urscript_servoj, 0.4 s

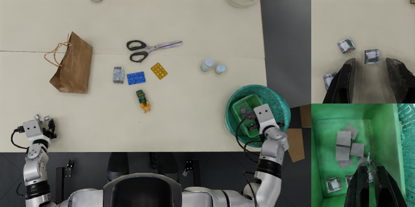R joints -2 -79 -4 21 30 30 42, 247 -436 65, 53 -11 -84, 33 -89 32, 3. L joints 18 48 26 -9 -52 39 -3, 227 370 13, 74 18 -65, 24 -97 0, 36. Camera 163 4 855, 17 -6 -98, 0 -100 6
servoj([-0.0326, -1.3856, -0.0657, 0.3681, 0.5202, 0.5305, 0.7382]) # right
rq_move(245) # right
servoj([0.3196, 0.8412, 0.4487, -0.1485, -0.9041, 0.6747, -0.0484]) # left
rq_move(143) # left

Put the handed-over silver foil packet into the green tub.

servoj([-0.0379, -1.3817, -0.0494, 0.3594, 0.5140, 0.5464, 0.7282]) # right
rq_move(187) # right
servoj([0.3104, 0.8306, 0.4294, -0.1418, -0.8914, 0.6645, -0.0443]) # left
rq_move(220) # left
